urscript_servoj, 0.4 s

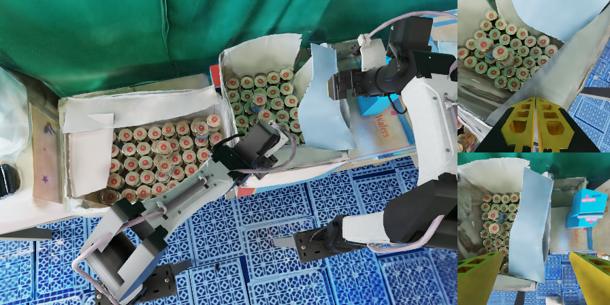R joints -21 89 82 -57 -8 -15, 357 -384 392, 46 -2 -89, -6 -100 0, 93. L joints -57 112 78 -22 2 3, 264 -138 273, 28 -48 -83, -87 -49 -1, 0. Camera 52 10 992, 31 -7 -95, -22 -98 0
servoj([-0.3630, 1.5601, 1.4286, -0.9894, -0.1319, -0.2648]) # right
rq_move(1) # right
servoj([-0.9934, 1.9564, 1.3601, -0.3902, 0.0346, 0.0543]) # left
rq_move(255) # left

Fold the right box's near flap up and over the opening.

rq_move(0) # right
servoj([-0.9830, 1.9737, 1.3743, -0.3911, 0.0573, 0.0721]) # left
